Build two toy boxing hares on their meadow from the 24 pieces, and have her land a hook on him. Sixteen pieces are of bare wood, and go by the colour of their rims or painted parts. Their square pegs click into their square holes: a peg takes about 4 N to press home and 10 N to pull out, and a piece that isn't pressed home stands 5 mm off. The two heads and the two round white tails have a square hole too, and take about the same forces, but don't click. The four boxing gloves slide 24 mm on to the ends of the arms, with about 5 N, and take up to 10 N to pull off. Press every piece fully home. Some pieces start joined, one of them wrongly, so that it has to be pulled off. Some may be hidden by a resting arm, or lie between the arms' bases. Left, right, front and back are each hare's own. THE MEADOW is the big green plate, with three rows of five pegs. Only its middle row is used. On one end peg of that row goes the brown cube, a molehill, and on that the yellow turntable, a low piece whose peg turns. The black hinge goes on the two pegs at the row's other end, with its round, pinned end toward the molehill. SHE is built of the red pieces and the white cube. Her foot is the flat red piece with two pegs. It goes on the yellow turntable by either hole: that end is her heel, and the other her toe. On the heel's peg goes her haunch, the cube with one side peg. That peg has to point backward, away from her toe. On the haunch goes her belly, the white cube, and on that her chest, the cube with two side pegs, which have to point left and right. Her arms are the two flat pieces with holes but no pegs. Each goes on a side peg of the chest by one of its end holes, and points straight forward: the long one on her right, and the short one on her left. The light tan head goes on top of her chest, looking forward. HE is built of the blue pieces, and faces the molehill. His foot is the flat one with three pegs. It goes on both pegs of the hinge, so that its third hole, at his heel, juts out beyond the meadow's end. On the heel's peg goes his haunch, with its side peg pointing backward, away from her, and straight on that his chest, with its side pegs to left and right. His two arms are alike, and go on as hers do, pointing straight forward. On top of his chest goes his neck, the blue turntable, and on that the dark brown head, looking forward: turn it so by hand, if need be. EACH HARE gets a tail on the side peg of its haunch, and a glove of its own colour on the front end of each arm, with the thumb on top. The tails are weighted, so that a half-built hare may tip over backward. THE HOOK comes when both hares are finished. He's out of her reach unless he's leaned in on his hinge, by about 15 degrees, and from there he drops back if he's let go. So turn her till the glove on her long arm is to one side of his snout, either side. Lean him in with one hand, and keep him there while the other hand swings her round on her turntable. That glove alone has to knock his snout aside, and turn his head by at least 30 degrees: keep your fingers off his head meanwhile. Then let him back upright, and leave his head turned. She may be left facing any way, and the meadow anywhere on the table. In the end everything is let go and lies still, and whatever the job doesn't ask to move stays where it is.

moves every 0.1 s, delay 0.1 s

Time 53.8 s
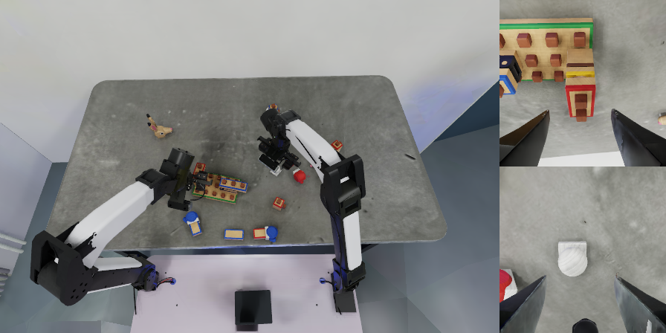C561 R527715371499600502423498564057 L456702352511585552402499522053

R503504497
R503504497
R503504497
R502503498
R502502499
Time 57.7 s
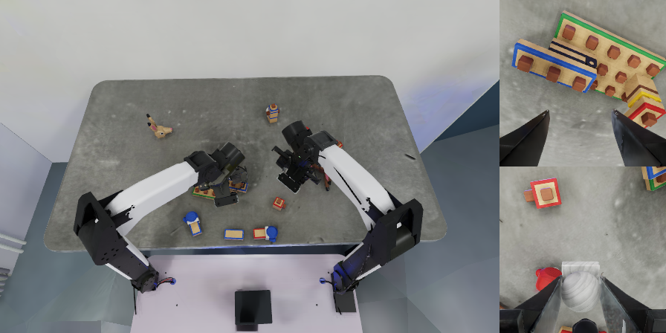C561 R535695350485597518422477559031 L481699348500592538403509479053

R504479482507499505490 L511506496496493498500
R504480482506499505490 L512506496496493498500
R506477478507499506490 L515507495495492498500
R507471474509499508490 L519509493494491498500
R504480481506499505490 L512508494495493499500
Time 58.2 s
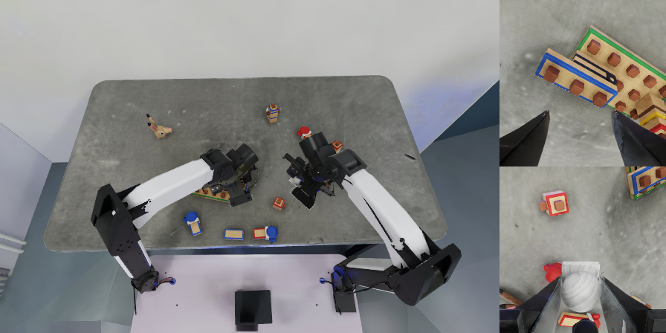C561 R538684340476593529424463554031 L488701347498594534406511466053

R504481480506499505490 L513508493495492499500
R507478476507499506490 L517509493495490498500
R508474474508500507490 L519510492494490497500
R507478475508500507490 L522511492493488497500
R507481475507500506490 L526512492492486497500
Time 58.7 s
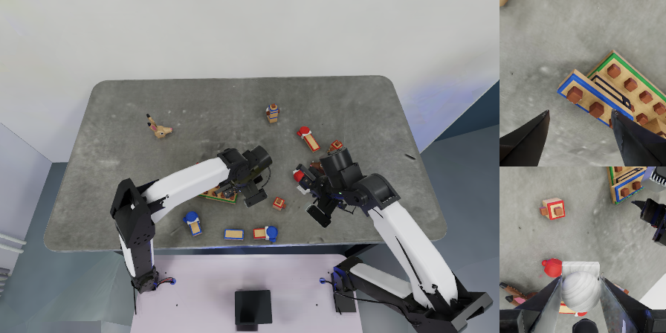C561 R542674329468586539427451547031 L496703345497596529412511453053

R507483475507500506490 L528514490492485497500
R507485475507500506490 L528514489492484497500
R507488479507501506490 L527514489491484497500
R507491482507501505490 L528514489491484497500
R507493486506501504490 L526513490491485497500
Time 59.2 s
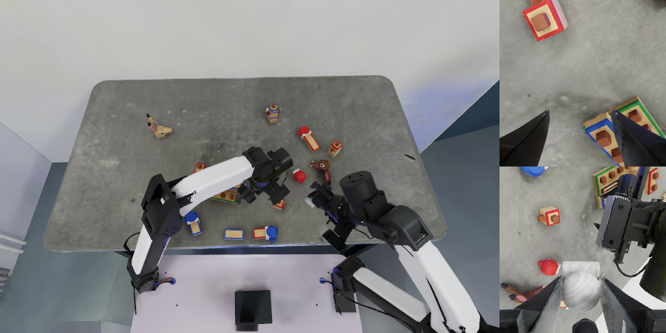C561 R545668317459578547431440540031 L510708342497598519426510433053

R507493488505501504490 L526513490492485498500
R506494489505501505490 L523512490492486498500
R505494490505501505490 L519512490492488498500
R505494492504502504490 L516510491493490499500
R504495495503502503490 L511509493495493499500
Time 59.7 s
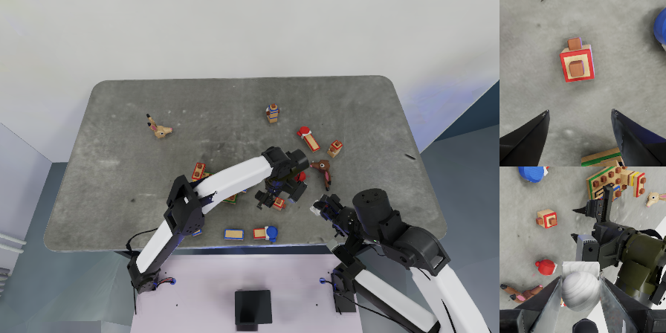C561 R547667312455573551433434535031 L521711340498599510441507420053

R505496495503502503490 L508508493495494500500
R505495493504501503490 L508508494496495500500
R504495496503501503490 L505508495496497500500
R502496499502502502490 L505507494496497500500
R501497500 L506507495496496500500
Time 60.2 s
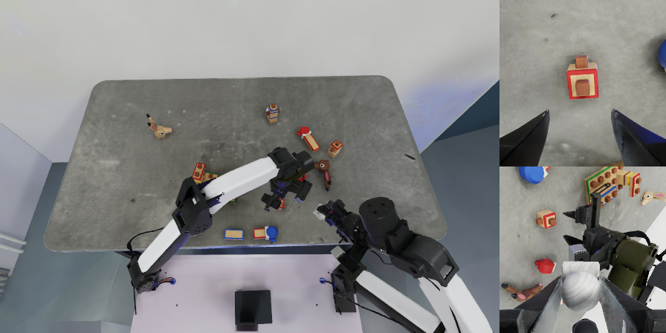C561 R548666309453571553435432533031 L526713339499600506449505414053

R502496501502502502490 L507509494496496500500
R502496501502502502490 L507509493496496500500
R501496501 L506508493496496500500
R500496501 L503506495497498500500
R500497501 L501506496
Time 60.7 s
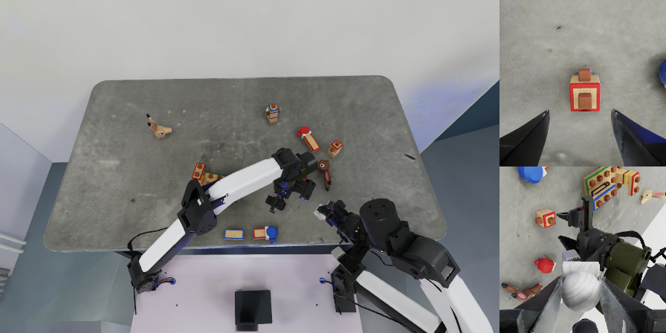C561 R548666309453570554436431534031 L528714337499600504454503411053

R500498501 L501505497
L500505497
L500505497
L500505497
L500505497
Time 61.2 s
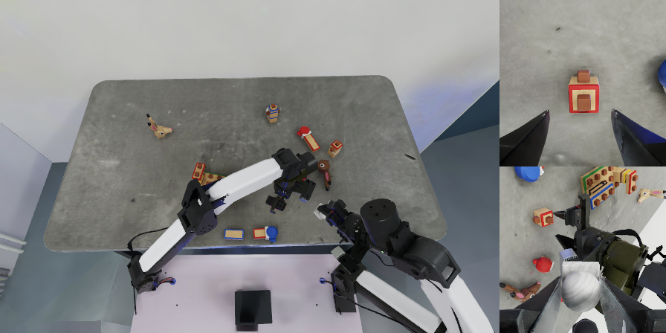C561 R548665309453569555437430533031 L528715337500600503454502411053

L500504498
L500503499
hold
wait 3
L500512500
L500523500
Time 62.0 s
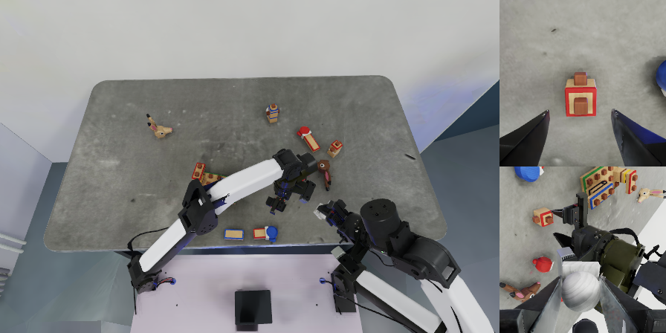C561 R548665309453569555437430533031 L528717336498600501454500411053

L502523502
L504517503
L504510504
L503506504
L503501503501500498491
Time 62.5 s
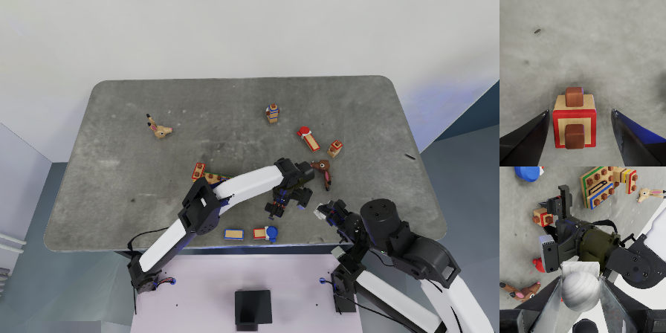C561 R548665309453569555437430533031 L528727336498600501454500411053

L501499503500500499491
L501498502500500499460
L501498502501500499460
L501498502501500499470
L500497502501500499470
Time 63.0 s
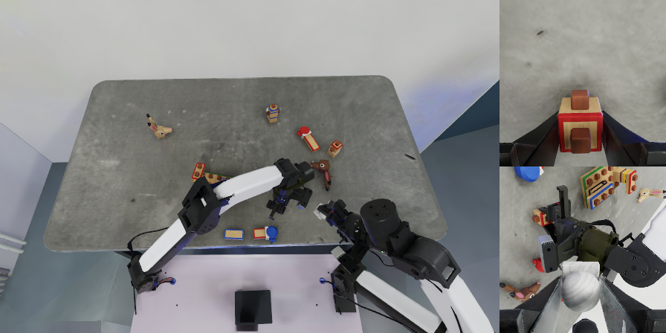C561 R548665309453569555437430533031 L528728336498600501454500411031

L500498502501500500470
L500498502
L500488502
L499480501
L497471500499500500490
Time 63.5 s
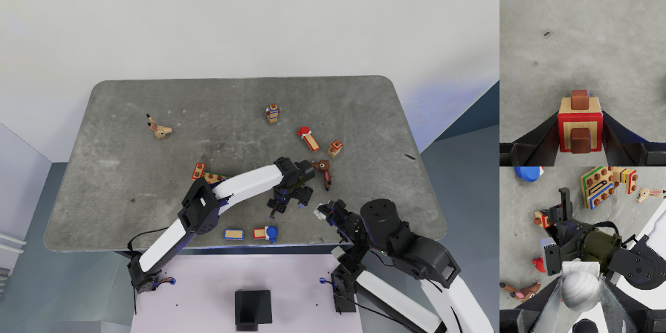C561 R548665309453569555437430533031 L529725337500600502454501411031

L496465500
L497473499499500499490
R492502505 L489478499496503494490
R484503511 L481475500493505489490
R486503511 L488476504496504489490
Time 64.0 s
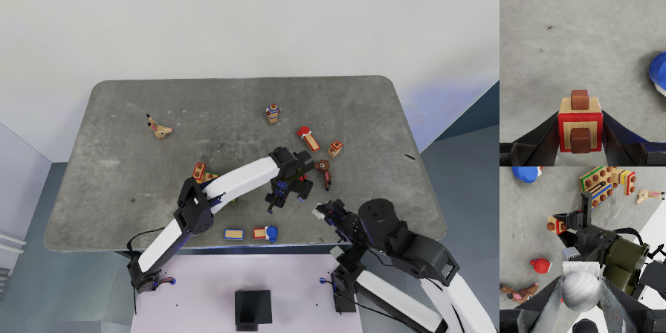C561 R547666310452569555436430533031 L526712336503600498453500412031

R484503511 L489477503497505486490
R478504511 L484479497494508485490
R474506513 L481470500493509481490
R474505514 L481467504494508480490
R474504514 L481470501494509481490
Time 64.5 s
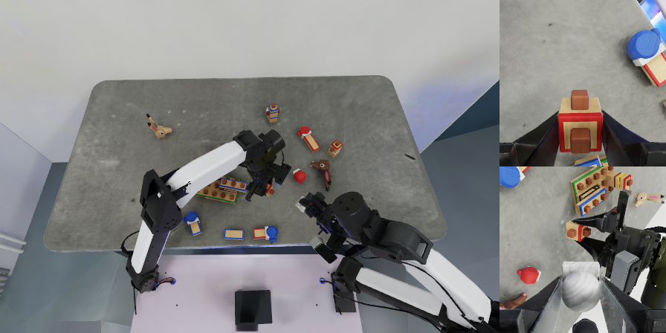C561 R536668315453569554436431533031 L516700338526596489447504415031

R474504514 L481471499494509481490
R474504514 L483477499494508483490
R474505514 L486483498495508485490
R470505516 L488491496495507488490
R467505518 L489494496496506489490
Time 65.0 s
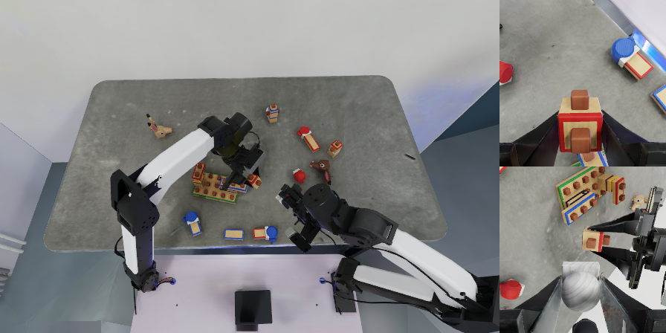C561 R524670321453570554436431533031 L507690340548585477441512420031

R466504518 L490496497496505489490
R478500512 L495496498498504492490
R483501510 L496497498498503493490
R482503511 L496497498498503493490
R483507512 L494497499498502492490
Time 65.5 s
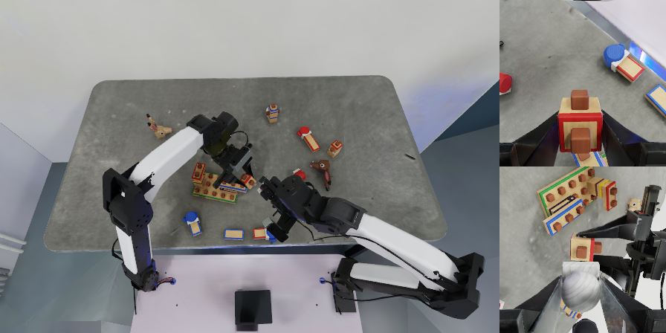C561 R513673327453570554436431533031 L503689339556578471438515423031

R486508511 L493497499498502492490
R490508510 L497497498499502494490
R492510509 L500497498500502497490
R494509507 L501496497
R494508506 L501496498
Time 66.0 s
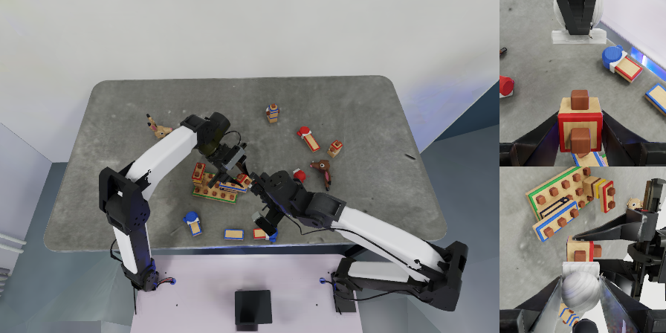C561 R507677332453569555437430534031 L500690340561573468438519424031

R495507505 L502496498
R495507504 L502496498
R496507504 L501497498
R496507505 L500498498
R497506504
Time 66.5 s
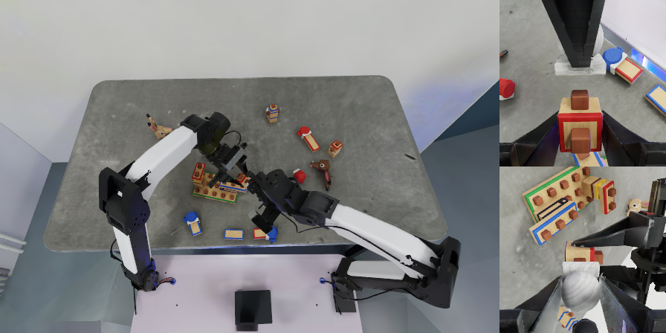C561 R505679334453569555437430534031 L501689340561572468438519424031

R498504502
R499503500
R499503500
R499503500
hold
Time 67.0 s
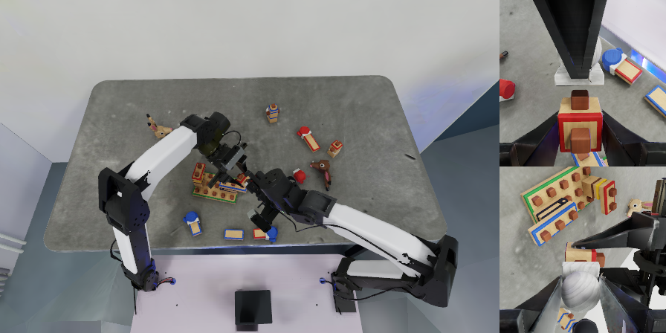C561 R504680335453569555437430534031 L501689340561572468438519424031

hold
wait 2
R499501502500500501490
R497503504
R497502504
R498500502
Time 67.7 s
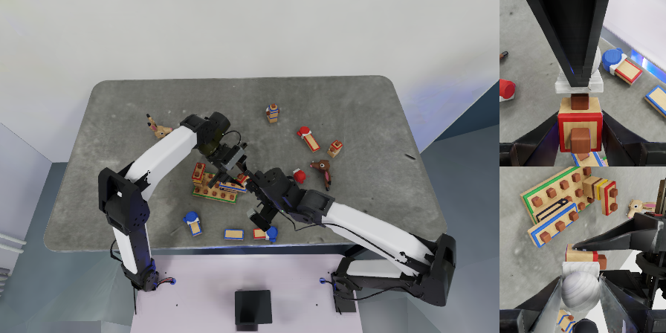C561 R504681336453569555437430534031 L501689340561572468438519424031

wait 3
R499500501
R498502502
R497502503
R498502502
R498503502
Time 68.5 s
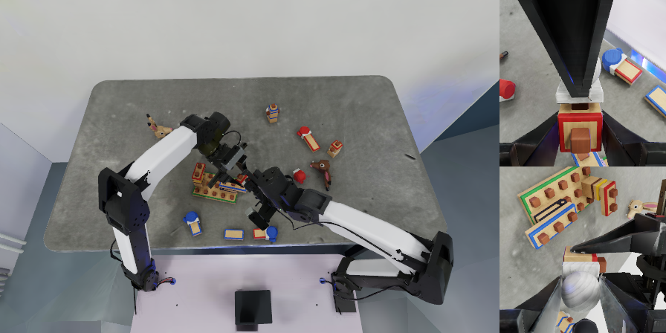C561 R503682337453569555437430533031 L501689340561572468438519424031

R498503503
R498503502
hold
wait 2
R499507502 L504494496499501498490
R499512503500501500490 L508489492498501496490
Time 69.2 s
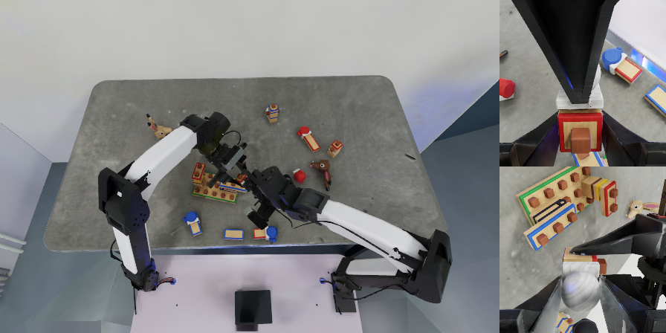C561 R502683337452569555437430533031 L501689340561572468438519424031

R499511502 L508489492498501496490
R501510501 L509487491498501494490
R502510501499501497490 L511485489497502493490
R503509500499501497490 L511485489496502492490
R503508500498501497490 L512485489496503492490
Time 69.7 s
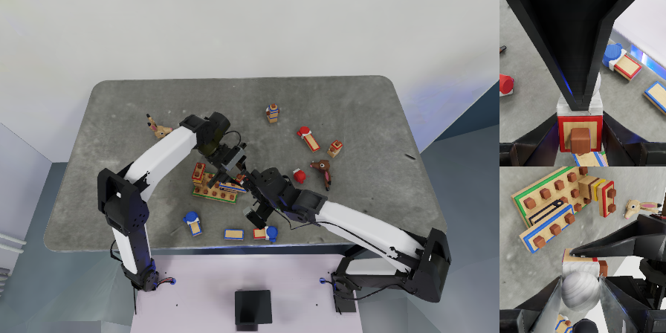C561 R501684338451567556438428532031 L500689340560574470438519424031

R503505500499501498490 L510487491496502493490
R503503499 L508490492497502494490
R503501499500501499490 L507492494497502495490
R503500499 L506494496497501495490
R503498499500501500490 L505496497498501496490
R502496499 L503499499498500498490
R502497499 L502500500
R501498499
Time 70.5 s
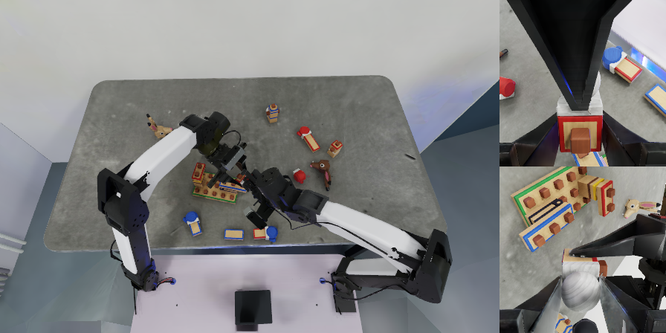C561 R501684338451567556438428532031 L500688340561573469438519424031

R501498499
R501498500
R501498500
R500498500
R500498500
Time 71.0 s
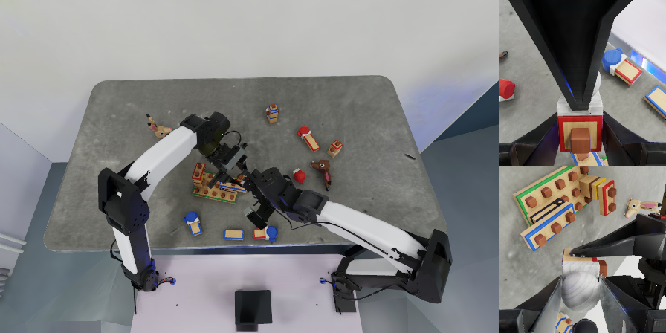C561 R502684338452568556438429533031 L501688339561572468438519424031

R500498500
hold
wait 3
R500499500501500500523
R501500501501500499523
R501500501500500499519
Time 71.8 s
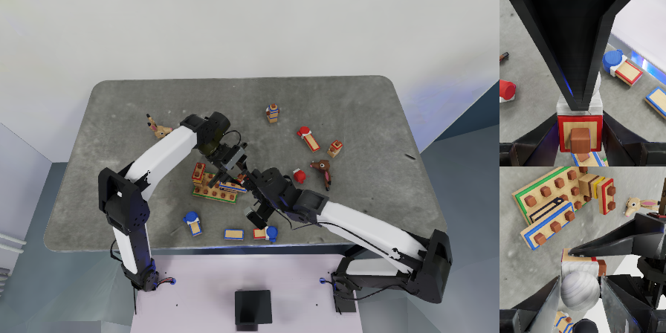C561 R502683338452567557439428533042 L501688339562572468438519424031

R502504500
R507500495
R511496490
R515488484
R518485480
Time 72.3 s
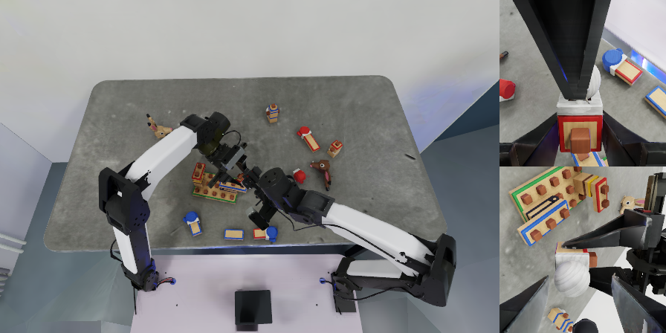C561 R503679336451566557439427532053 L501689340562572468438519424031

R518488482495500499500 L490502504505506503490
R516492485491500499500 L481503508510512506490
R506504497485500502500 L474505509512516508490
R498514507481500504500 L473506507512518508490
R494520512478499505500 L472505506512518508490
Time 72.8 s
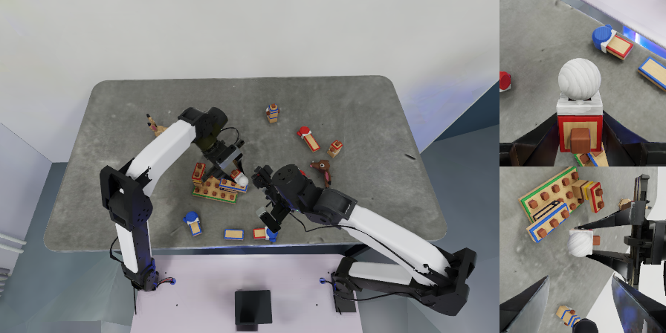C561 R508672332449570550443429540053 L494689343552580470427523436031

R493519512478499506500 L472505506512518509490
R492517513479499508500 L472505507511519509490
R491517513478499508500 L472505507511519509490
R491516513478499508500 L471505507511518509490
R492516512478499508500 L471504507511518509490
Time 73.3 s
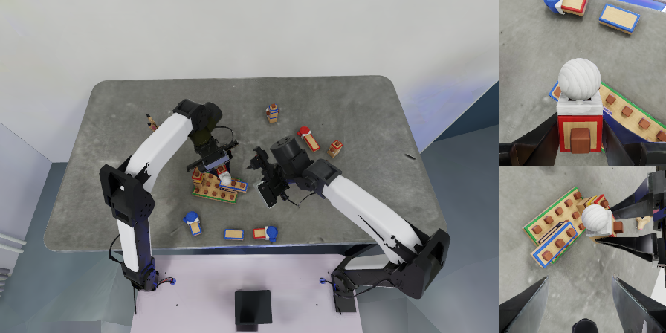C561 R504678341440575527452439563053 L482692348533591475410522463031

R493517511478499508500 L471503508512518509490
R493517511478500508500 L471502508512519508490
R492516511477500508500 L472502508512519509490
R492515512477499508500 L472504509512518509490
R493516512477499508500 L472504510512518509490
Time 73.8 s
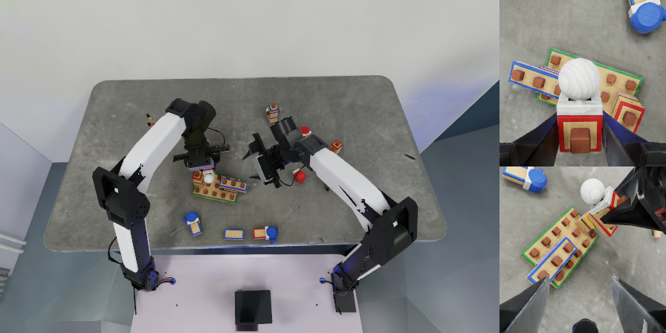C561 R500683349431572507460453579053 L471693352517597485402515490031

R493516511477500508500 L472503511512518509490
R493515511477500508500 L475505509511516508490
R493514511477500508500 L478506508509514508490
R495513509479499508500 L485509506506510506490
R495512507480499507500 L490511504504507504490
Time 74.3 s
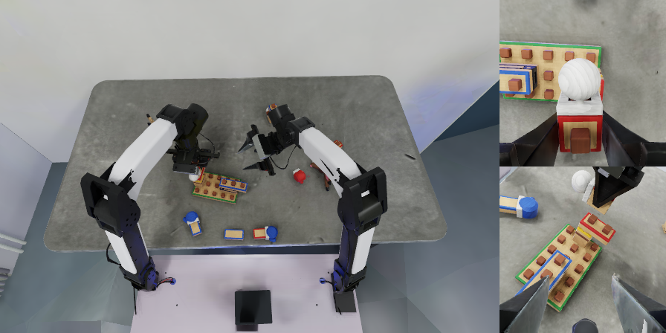C561 R495689359421560485466478591053 L459696356502600500401502517031

R496511506482500506500 L494512501502504502490
R497511505484500505500 L496511501
R498509504486500504500 L497509500
R499508501489500503500 L497507500
R500507500490500503500 L497506500
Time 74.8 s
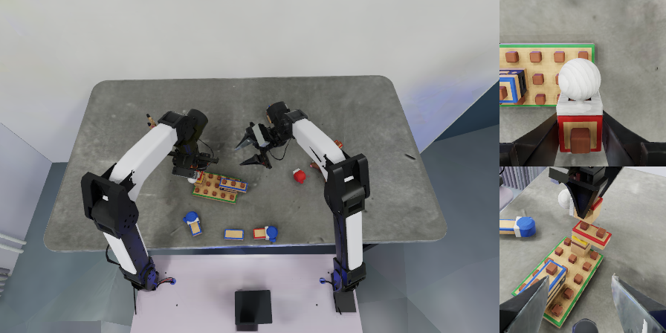C561 R493692364416549475468493594053 L458701357501600502402501521031

R500507501491500503500 L496506500
R501508500492500502500 L496505499
R501508500491500502500 L497503499
R501508502490500502500 L497501499
R501508501491500502500 L497500499
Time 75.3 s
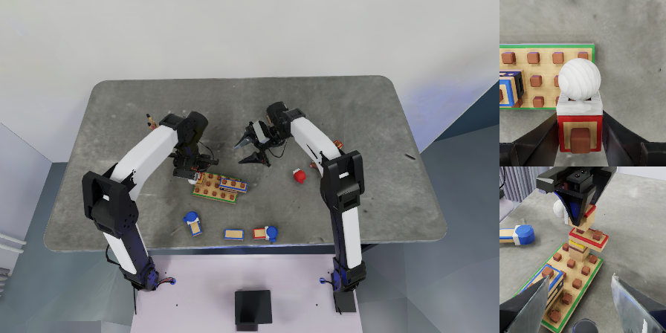C561 R492693366414543472469499595053 L458703357501600502402501521031

R502506497494500501500 L497500499
R502504496496499501500 L497500499
R502504496496499500500 L497500499
R502504496496500500500 L497500499
R502505496497500500500 L498500499
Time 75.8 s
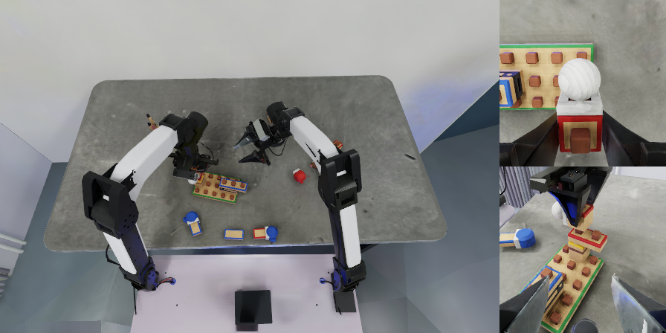C561 R492694367414541470469503595053 L457703357501600503402500521031

R502504498
hold
hold
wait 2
L500503499
L500505499
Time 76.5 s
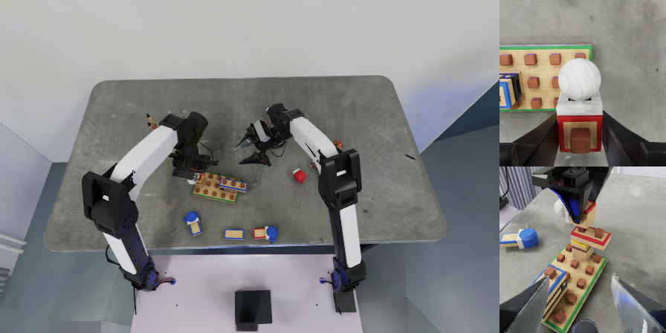C561 R492695366414541470469505595053 L457703356500600502402500522031

L500505501
L501503503
L501503503
L501504502
L501505501
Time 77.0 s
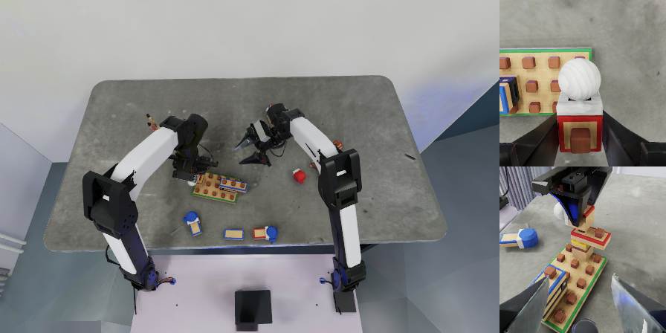C561 R492695366414541470469505595053 L457705356500600502402500522031

L500505501
L500503501
L500502501
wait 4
L500507499498499501490
L499512498497499501490
L499514498497499502490
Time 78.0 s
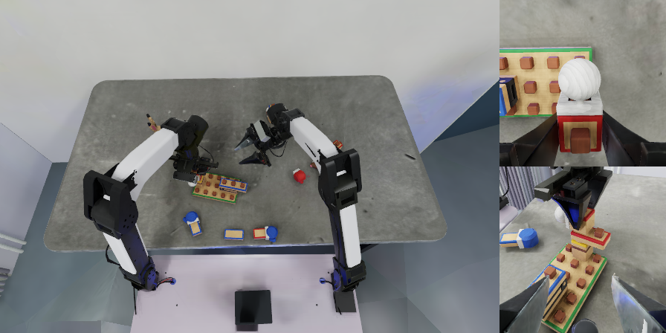C561 R492695366414541470469505595053 L457707356500600502402500522031

L499511498497500501490
L499511497497500501490
L499511497497500501490
L499511497497499502490
L500504499499499501490
L501498502501500500490
L501499501
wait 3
L500500501500500500524
L500500500500500500524
L500500500500500500519
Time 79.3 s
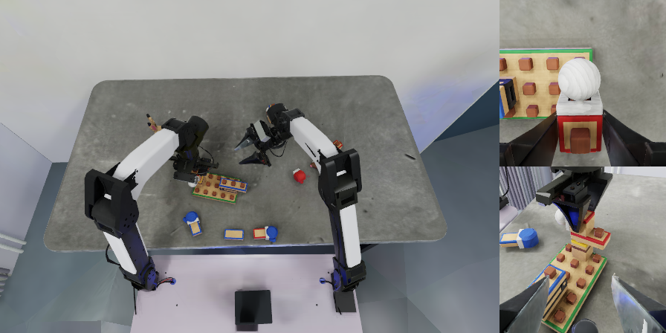C561 R492695366414541470469505595053 L457707356500600502402500521042

hold
L500492500
L500483500
L500473499
L499467497
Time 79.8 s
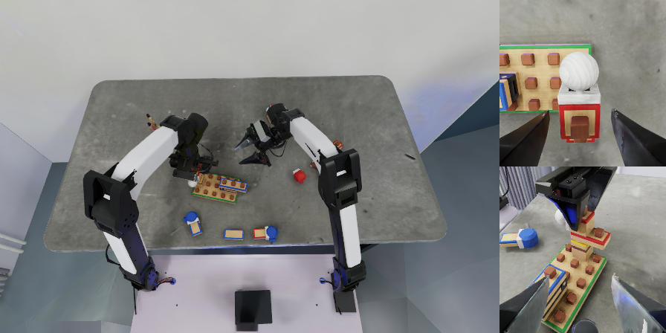C561 R492695366414541470469505595053 L457703357500600503402500521053

L503468492497497498500
L506471489496493497500
L513486483494487494500
L517500480492482493500
L519508479491480492500
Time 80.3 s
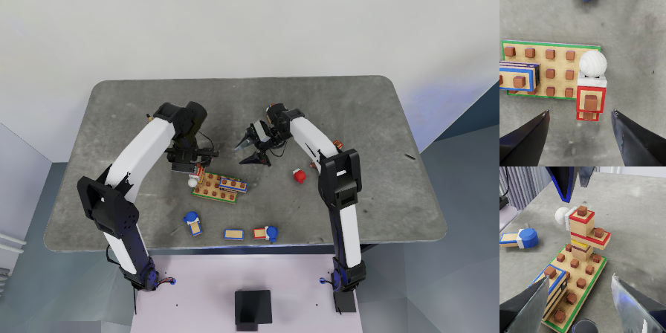C561 R492695366414541470469505595053 L460692354504600499401504511053

L519508480492479492500
L520508481492479492500
L521508482492479492500
L521508482492479492500
L521508482493478491500
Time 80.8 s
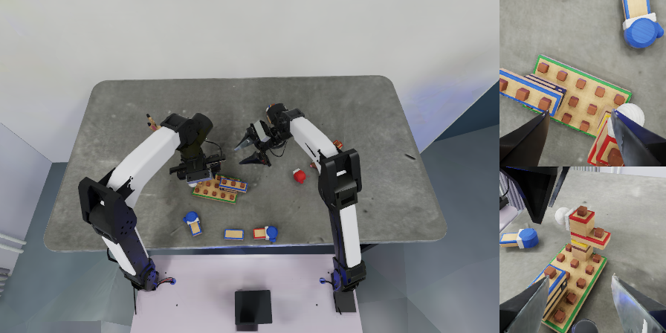C561 R492695366414541470469505595053 L469697345516598489403514479053

L521508482493478491500
L522508483492479491500
L522508483492479491500
L522507483492479491500
L523506484493479491500
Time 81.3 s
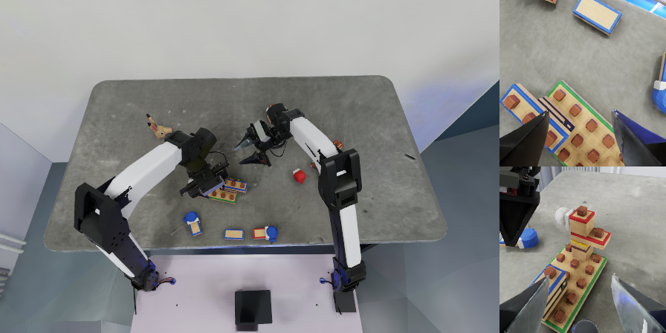C561 R492695366414541470469505595053 L477702336530594486417519448053

L523507484493478491500
L523507484492478491500
L523506485492479490500
L523506485492479490500
L523506485493479490500
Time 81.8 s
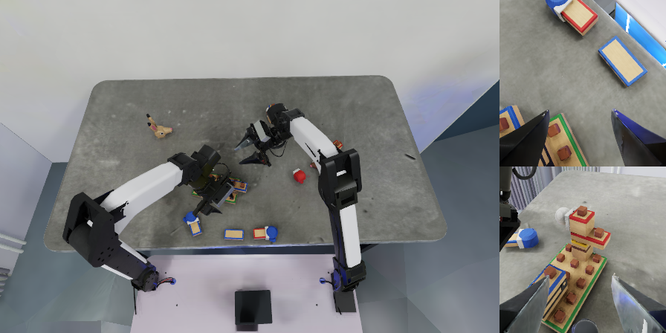C561 R492695366414541470469505595053 L486708327544589487440519422053

L524506485493479490500
L524506485492479490500
L524506485492479491500
L524506486493479491500
L521504490494481491500
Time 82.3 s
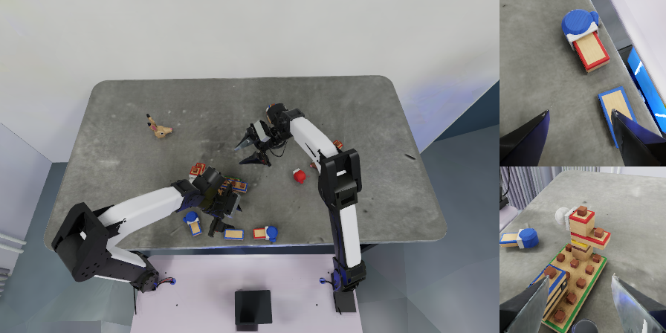C561 R492695366414541470469505595053 L495714318555583493469513406053

L518502493495483492500
L516499493496485492500
L514498493496487492500
L513497495497489493500
L510496498498492494500
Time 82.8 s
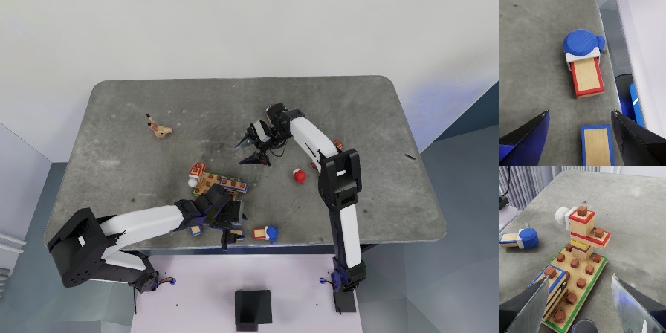C561 R492695366414541470469505595053 L501717312563578500492507400053

L509496498498493494500
L508496497498493494500
L508496496498493494500
L508495497498493493500
L507495498498495494500
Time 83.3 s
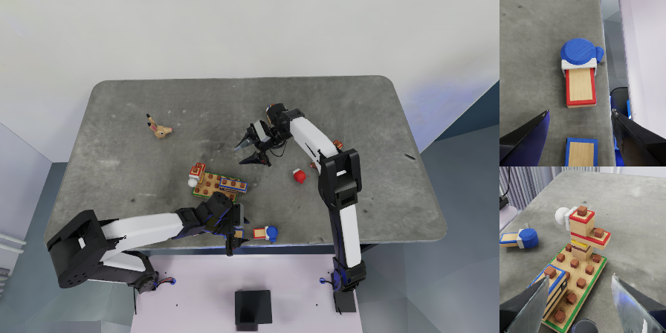C561 R492695366414541470469505595053 L503718310566575504503502400053

L506494500499497495500
L505494501500499496500
L504495501501499497500
L503495501
L503495502
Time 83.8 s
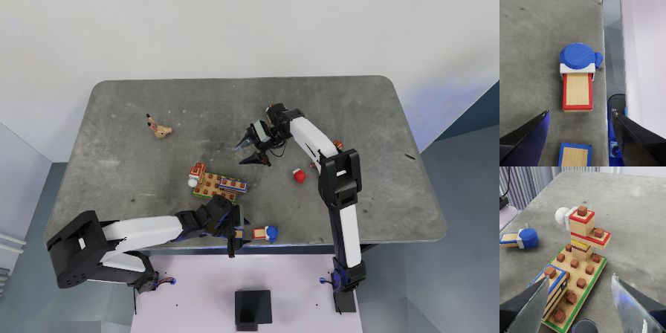C561 R492695366414541470469505595053 L504718309568573505507500400053

L503494502
L502496501
L502497501
hold
hold
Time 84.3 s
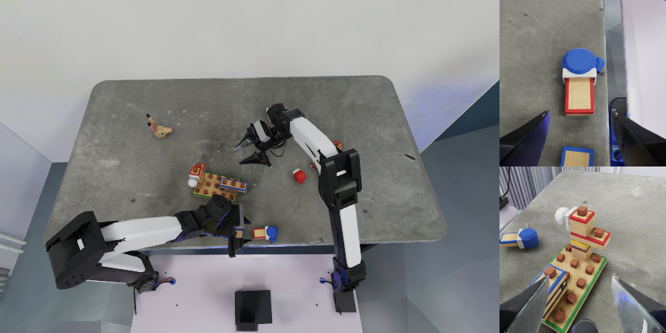C561 R492695366414541470469505595053 L505716309569572506508501400053

hold
L509508500
L517515501
L519516502
L518512504
L513508504
L509506503
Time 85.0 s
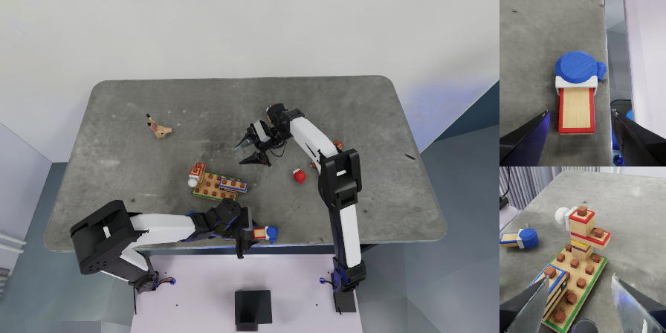C561 R492695366414541470469505595053 L511723309569572505507500400053

L506502502501500500491
L503501501501500500491
L501500501501500500460
L500501501501500501460
L500501500501500501470
